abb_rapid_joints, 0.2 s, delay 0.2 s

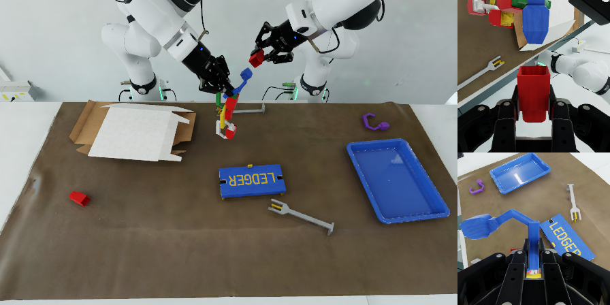R joints -20 -29 43 -126 65 123 -66, 434 -17 332, 20 68 -70, 91 -40 -13, 14. L joints -20 -27 -8 -123 -46 97 0, 318 71 369, -23 -64 -73, -21 -70 68, 31. Camera 1041 -46 876, -58 3 -82, 2 100 2
T_ROB_R: MoveAbsJ [-20.2,-28.9,43.5,-125.9,65.0,122.8,-65.6], vmax, fine, tool0;
T_ROB_R: g_MoveTo 14.0;
T_ROB_L: MoveAbsJ [-20.3,-27.0,-7.8,-122.6,-46.4,96.8,-0.3], vmax, fine, tool0;
T_ROB_L: g_MoveTo 31.5;

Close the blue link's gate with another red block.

T_ROB_R: g_MoveTo 0.2;
T_ROB_L: MoveAbsJ [-21.0,-26.4,-8.6,-124.8,-49.3,101.2,1.5], vmax, fine, tool0;
T_ROB_L: g_MoveTo 0.0;
